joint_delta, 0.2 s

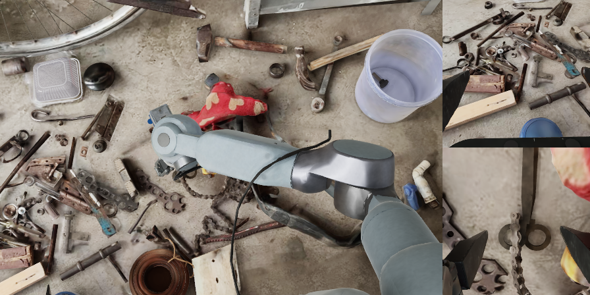R joints -26 77 -37 61 104 -41 56, 463 -48 38, 8 1 -100, 5 -100 -1, 73. L joints 116 -62 -49 -114 -23 8 17, 311 338 234, 80 -20 -56, -25 -97 -2, 101. Camera 124 -2 1334, 25 -11 -96, -42 -91 0

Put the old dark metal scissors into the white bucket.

R546498432476574498495499
